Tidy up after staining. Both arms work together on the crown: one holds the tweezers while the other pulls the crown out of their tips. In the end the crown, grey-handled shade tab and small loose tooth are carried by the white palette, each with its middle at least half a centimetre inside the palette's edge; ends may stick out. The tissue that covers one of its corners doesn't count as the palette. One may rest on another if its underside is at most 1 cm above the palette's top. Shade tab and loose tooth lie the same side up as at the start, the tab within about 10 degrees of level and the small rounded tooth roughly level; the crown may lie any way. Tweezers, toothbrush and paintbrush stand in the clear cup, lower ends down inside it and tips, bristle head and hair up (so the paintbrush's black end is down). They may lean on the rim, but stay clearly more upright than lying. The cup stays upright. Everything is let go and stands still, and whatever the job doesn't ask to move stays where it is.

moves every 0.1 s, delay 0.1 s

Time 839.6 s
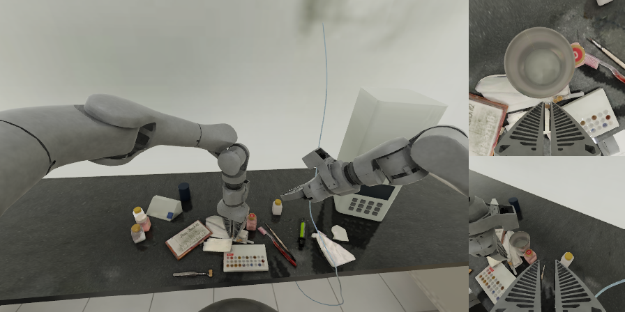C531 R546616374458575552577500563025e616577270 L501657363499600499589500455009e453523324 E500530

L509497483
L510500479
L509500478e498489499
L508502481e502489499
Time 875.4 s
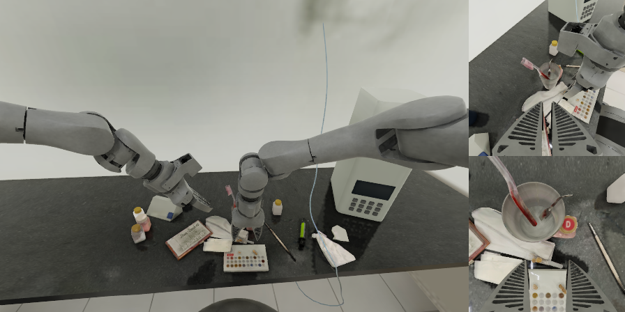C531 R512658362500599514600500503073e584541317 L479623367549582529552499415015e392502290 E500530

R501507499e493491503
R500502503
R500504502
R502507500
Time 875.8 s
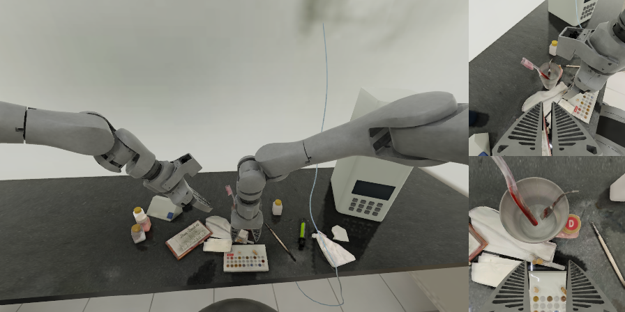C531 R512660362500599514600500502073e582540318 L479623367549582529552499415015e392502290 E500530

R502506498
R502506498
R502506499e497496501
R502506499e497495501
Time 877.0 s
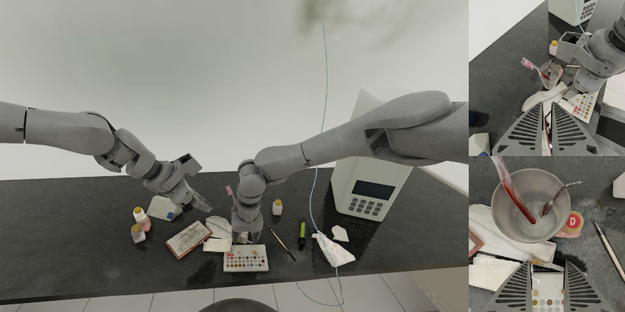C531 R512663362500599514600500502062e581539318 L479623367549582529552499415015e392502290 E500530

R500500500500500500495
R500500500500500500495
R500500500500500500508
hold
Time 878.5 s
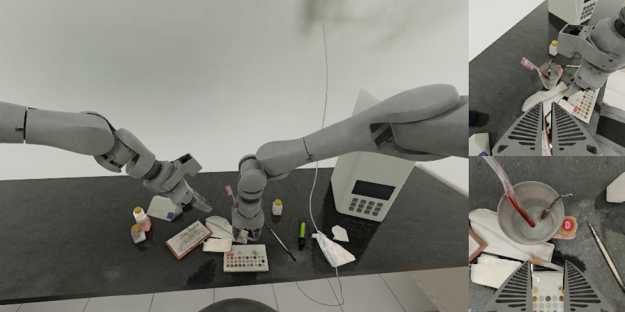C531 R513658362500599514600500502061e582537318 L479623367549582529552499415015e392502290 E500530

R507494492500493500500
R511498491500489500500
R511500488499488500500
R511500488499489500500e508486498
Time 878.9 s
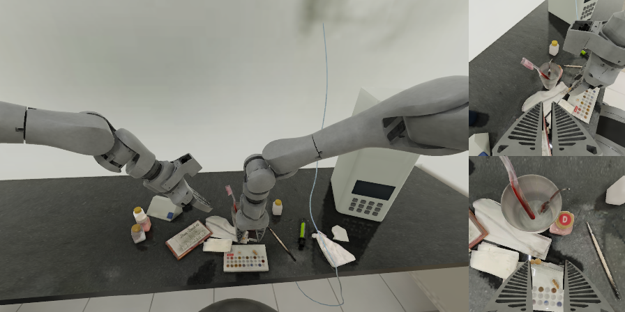C531 R516657359498599514599500513061e586533317 L479623367549582529552499415015e392502290 E500530

R510501489500489500500e507486499
R508499492501490500500
R505503494500494500500
R502506497
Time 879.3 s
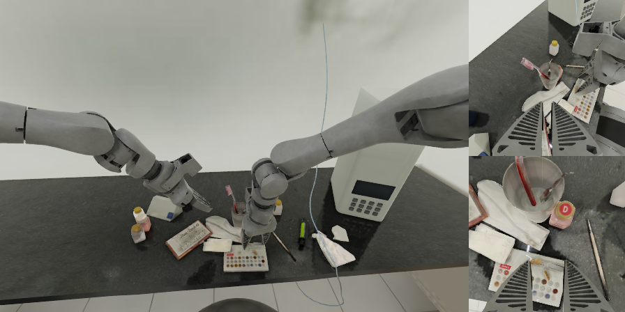C531 R519658355496599514596500527061e589530317 L479623367549582529552499415015e392502290 E500530

R500506498
R500505498
R500504498
R500503499e496496502
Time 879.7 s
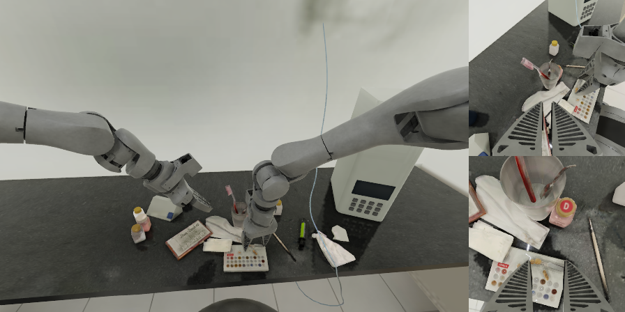C531 R520659355496599514596500527061e589530317 L479623367549582529552499415015e392502290 E500530

R500502499e496496502
R498499502
R498499501500500500514
R499499500500500500514
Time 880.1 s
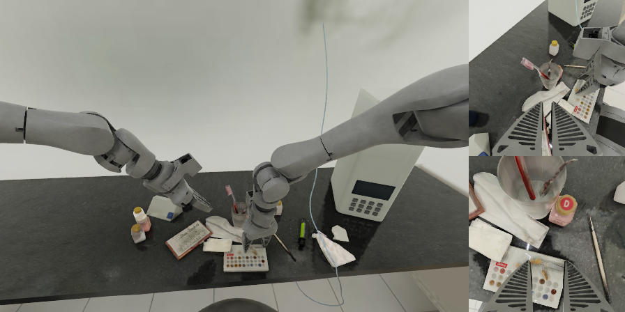C531 R520660355497599514596499528066e589530317 L479623367549582529552499415015e392502290 E500530

R499500499500500500509
hold
hold
hold
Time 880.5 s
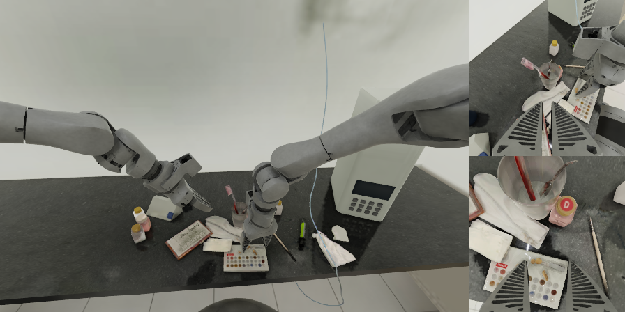C531 R520660354497599514596499528074e589529317 L479623367549582529552499415015e392502290 E500530

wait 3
R500496500
R500492500
R502487502
R503483503
R510487507500497500494
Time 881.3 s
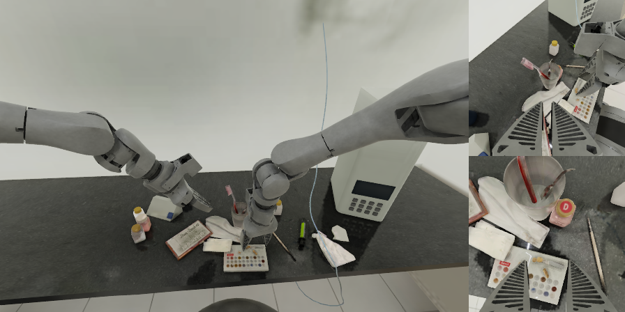C531 R520657354497599514596500527074e589527317 L479623367549582529552499415015e392502290 E500530

R516493511500495500494
R523499516500495500488
R526501519500494500488
R528502519500494499488
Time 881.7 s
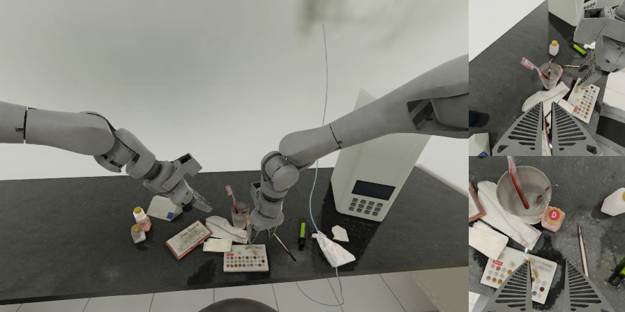C531 R527654360495599513594500535056e593525315 L479623367549582529552499415015e392502290 E500530

R528502518500494499488
R527502518500494500488
R527502518499494500488
R524505514499496500488
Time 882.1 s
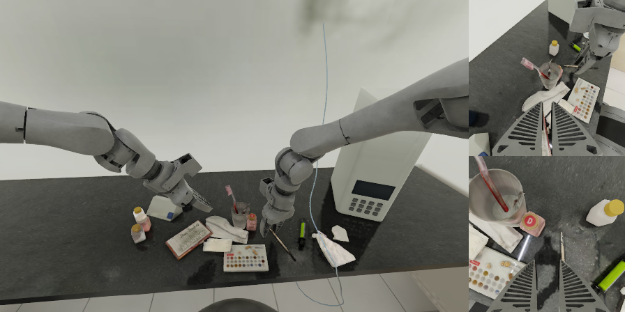C531 R536655366494599513590500543039e595525314 L479623367549582529552499415015e392502290 E500530

R520508511500497499488e505510498
R512510504500498499488e503512498
R505511499499500500493
R502507497
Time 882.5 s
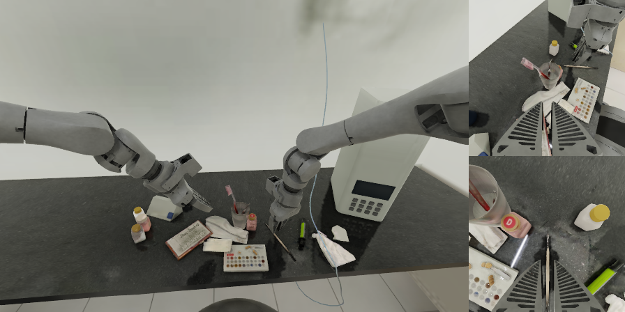C531 R542658370494599513588499547018e596527314 L479623367549582529552499415015e392502290 E500530

R501503499
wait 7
R501502499
R501503499
R501506499
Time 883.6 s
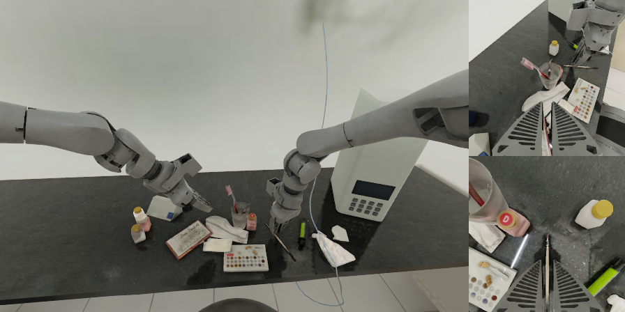C531 R542659370494599513588499547018e596529314 L479623367549582529552499415015e392502290 E500530

R501507499
R501506500
R501505500
R501505501
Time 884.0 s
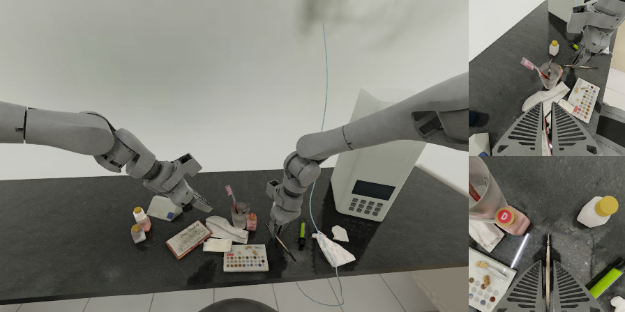C531 R542661369494599512588500547018e596530314 L479623367549582529552499415015e392502290 E500530

R501504501
R501504500
R501504500
R501504500
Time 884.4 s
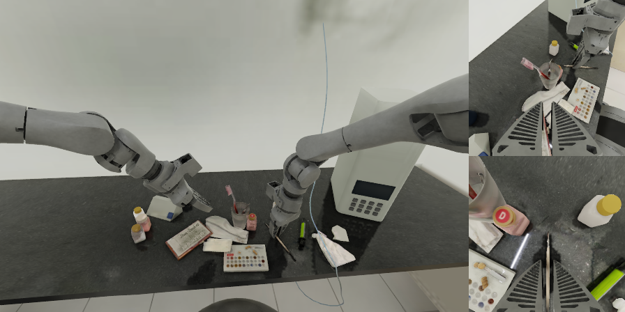C531 R542662369494599512588500547018e596531314 L479623367549582529552499415015e392502290 E500530

R501503501
R501503501
R501502501
hold
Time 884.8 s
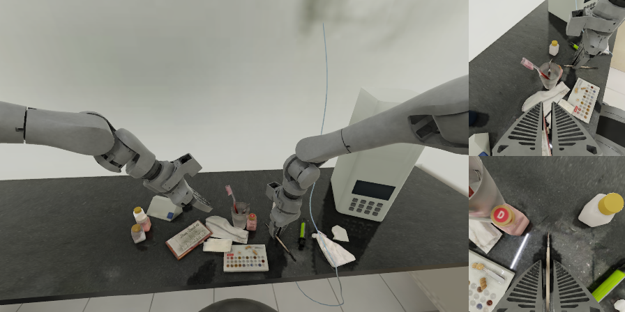C531 R542663369494599512588500547018e596531314 L479623367549582529552499415015e392502290 E500530

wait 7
R501502500500500500495
R501502500500500500495
R501501500500500500494
R502501500500500500495
R501501500500500500495
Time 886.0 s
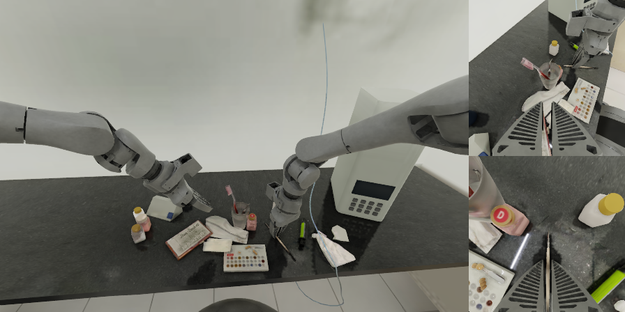C531 R542663369494599512588500547009e596531314 L479623367549582529552499415015e392502290 E500530

R501500500500500500495
hold
hold
hold
R501500500500500500507
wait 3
R501495500
R501490500
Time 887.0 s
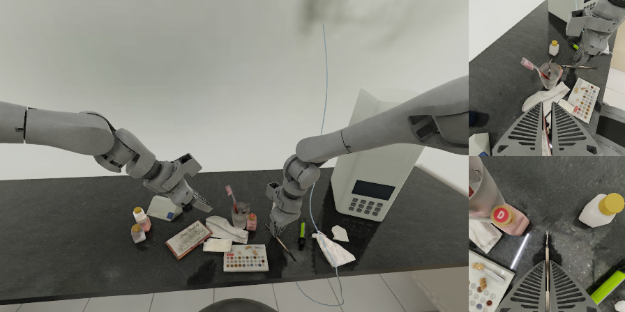C531 R542663369493599512588500547004e596531313 L479623367549582529552499415015e392502290 E500530

R499479501503500501500
R498471501506500502500
R495464504512499506500
R494462506516499509500
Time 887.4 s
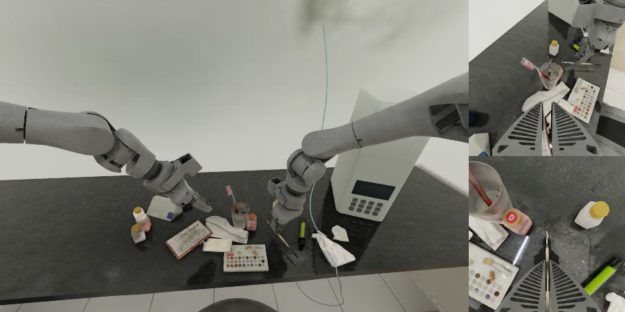C531 R542655369492598518588499548004e602526310 L479623367549582529552499415015e392502290 E500530

R493461505518499510500e549499460
R493460505519499510500e546507457
R492461503518500511500
R492462503518500511500
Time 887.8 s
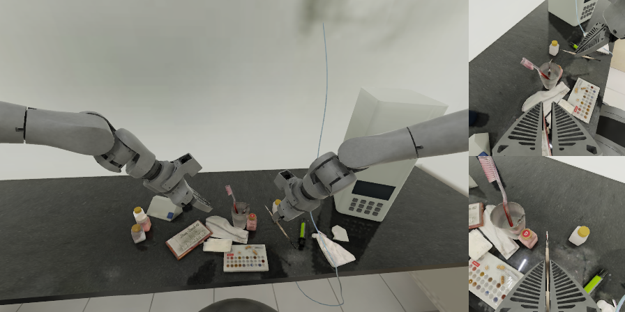C531 R540640371479588542586496551004e619525295 L479623367549582529552499415015e392502290 E500530

R488462506518499510500
R484464507518499510500
R479466508518499511500
R475470506517500511500
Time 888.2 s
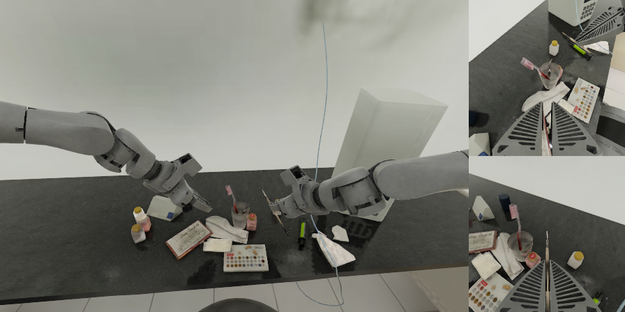C531 R534625374467570563585493552004e628530280 L479623367549582529552499415015e392502290 E500530

R471473507517500510500
R467475507517499510500
R464480507515498509500
R463484508514498509500
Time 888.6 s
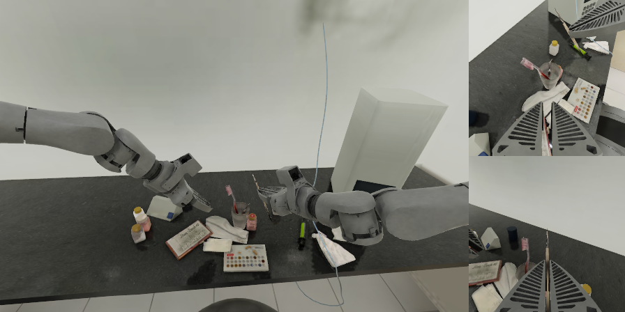C531 R522612379458546578585491551004e628538278 L479623367549582529552499415015e392502290 E500530

R462490509513498507500e482530523
R461498507510499506500e478534523
R461507506508499506500
R460509506507499505500
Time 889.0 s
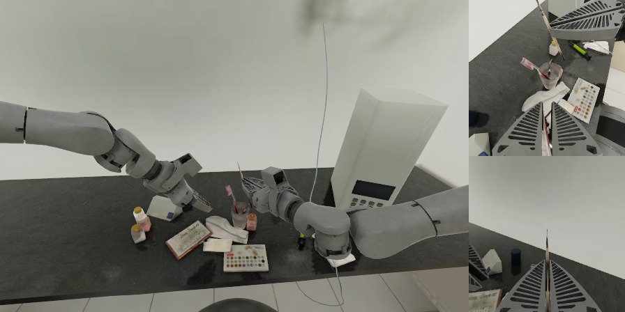C531 R508606384453526584585488551004e622548287 L479623367549582529552499415015e392502290 E500530

R468507505505499504500
R475504503504499503500e484526504
R488502502e493518498
R497508498
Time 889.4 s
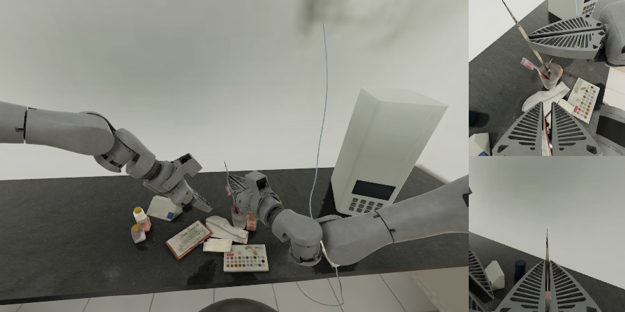C531 R496607387451517586585488551004e613557293 L479623367549582529552499415015e392502290 E500530

R499503499
hold
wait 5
R502507500
R503514499
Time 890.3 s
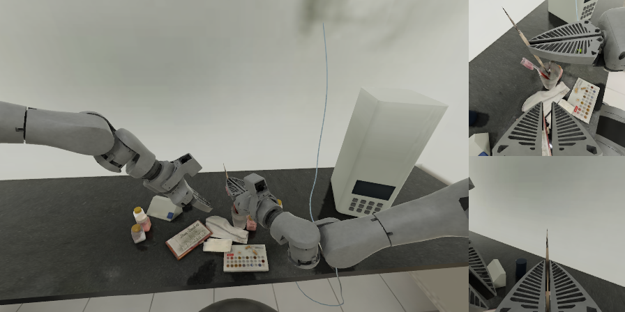C531 R496609387452517586585488551004e613560292 L479623367549582529552499415015e392502290 E500530

R503522497
R503528495e499522485
R504532493e499525482
R507539492
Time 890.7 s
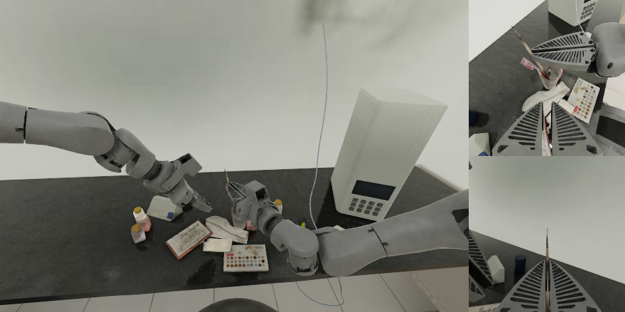C531 R497616387451516586585488551004e612565290 L479623367549582529552499415015e392502290 E500530

R506534493
R502526495
R501521495e497516487
R500517495e498515486
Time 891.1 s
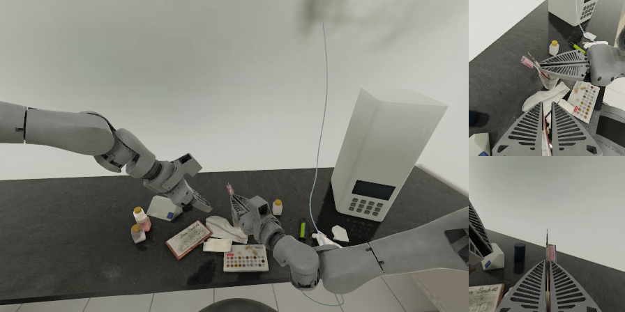C531 R500628385452517586586488550004e610572286 L479623367549582529552499415015e392502290 E500530

R503517494
R502512496
R500502499
R498499499
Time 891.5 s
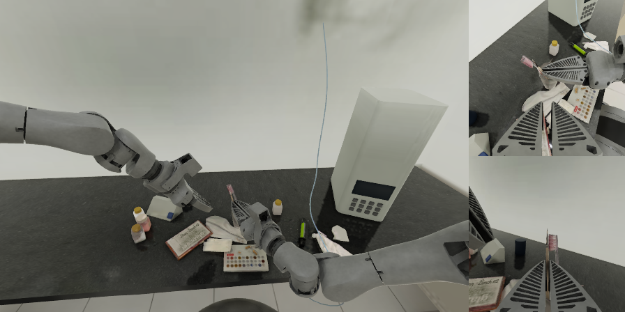C531 R501633384452518586586488550004e609575283 L479623367549582529552499415015e392502290 E500530

R498498499500499501514
R498498499500499501512
R499498500500500500507
Re501503495
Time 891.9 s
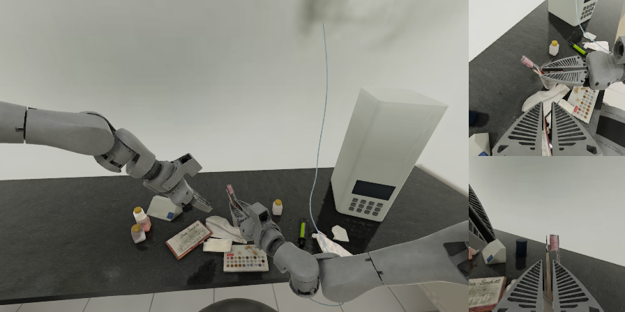C531 R500633384451518586585488551015e609576282 L479623367549582529552499415015e392502290 E500530

Re501503495
R500504496
R500502498
R499498501
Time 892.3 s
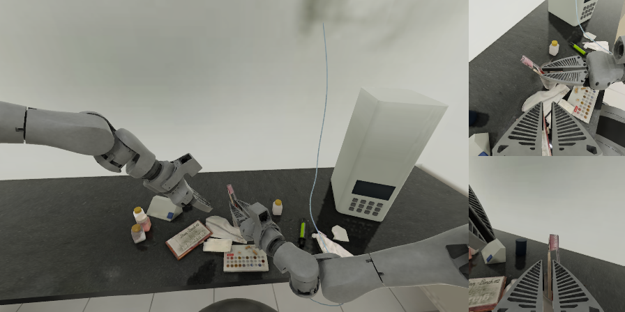C531 R500633384452518586585488551015e609576282 L479623367549582529552499415015e392502290 E500530

R500498501
hold
hold
hold
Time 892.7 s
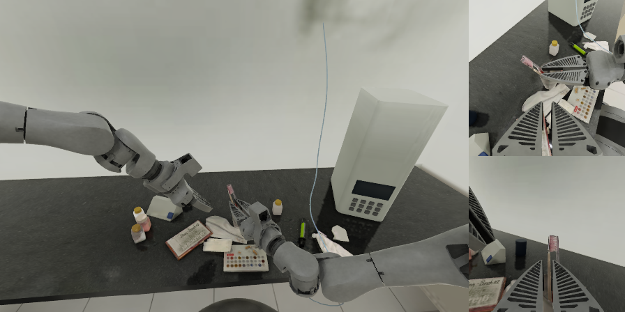C531 R500633384452518586585488551015e610576281 L479623367549582529552499415015e392502290 E500530

hold
R502498496
R505497492
R510494486
R514492481
R516488479500500500508e519494478
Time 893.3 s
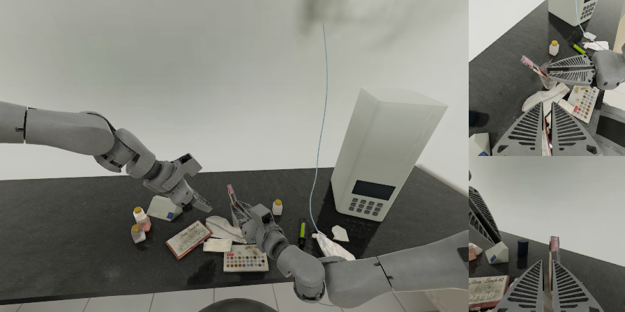C531 R502631379451517585585489551015e613575278 L479623367549582529552499415015e392502290 E500530

R518485479500500500508e520493475
R519488474499501500522
R518485474499501500519
R515487480499501500510
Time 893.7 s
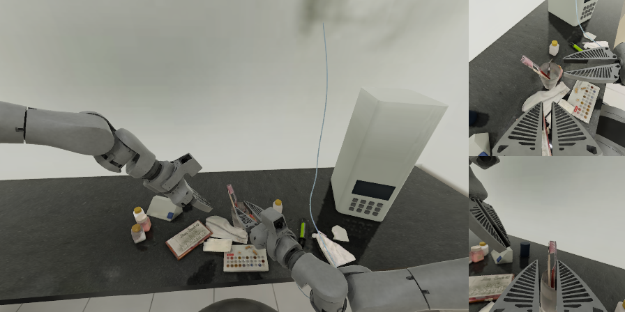C531 R508623368451517585585489552038e621570270 L479623367549582529552499415015e392502290 E500530

R513489488
R508494495e506498488
R504498500e502501492
R501504498
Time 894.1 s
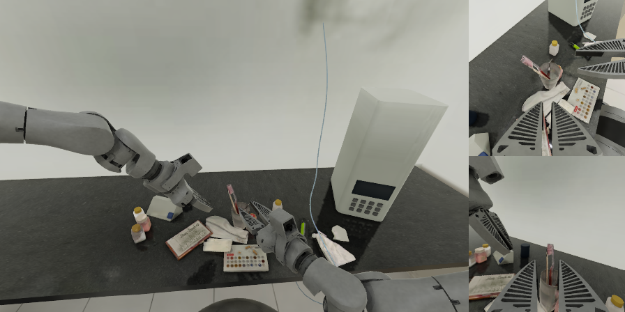C531 R511620365451517586585489551040e624568265 L479623367549582529552499415015e392502290 E500530

R500503498
hold
hold
hold
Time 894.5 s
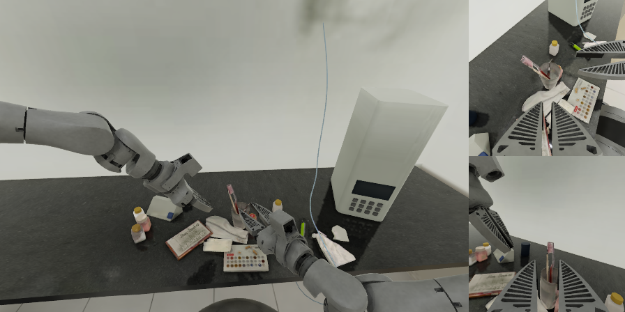C531 R511621365451517586585489551040e624568264 L479623367549582529552499415015e392502290 E500530

hold
hold
hold
hold
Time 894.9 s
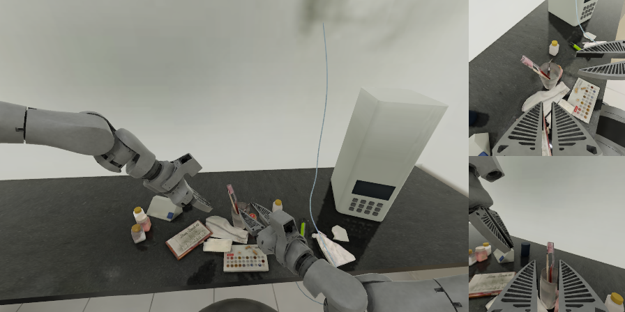C531 R511621365451517586585489551040e624568264 L479623367549582529552499415015e392502290 E500530

hold
hold
hold
hold
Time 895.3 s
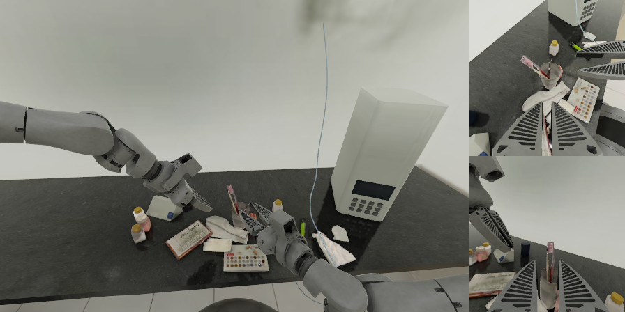C531 R511621364451517586585489551040e624568264 L479623367549582529552499415015e392502290 E500530

hold
hold
hold
hold
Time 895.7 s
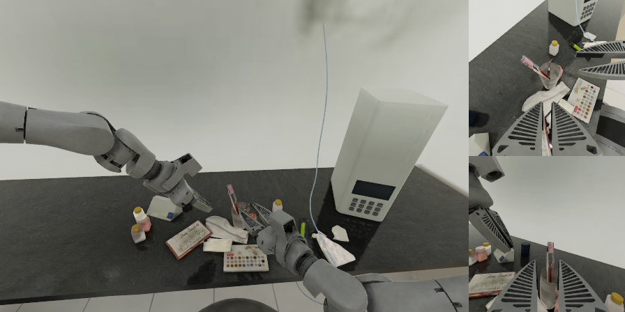C531 R511621364451517586585489551040e624568264 L479623367549582529552499415015e392502290 E500530

done
